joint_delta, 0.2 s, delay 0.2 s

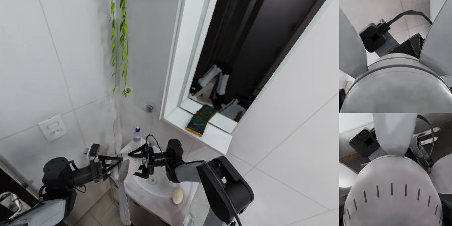R joints 4 103 40 60 -77 106, 343 -40 243, 15 99 -1, -30 4 -95, 87. L joints -9 104 45 55 74 -69, 352 12 248, 12 -99 -1, -31 -5 95, 98. Camera 48 23 763, 67 -42 -61, -39 -90 19

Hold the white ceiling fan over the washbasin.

R500502500499500501487 L500500500505500498476
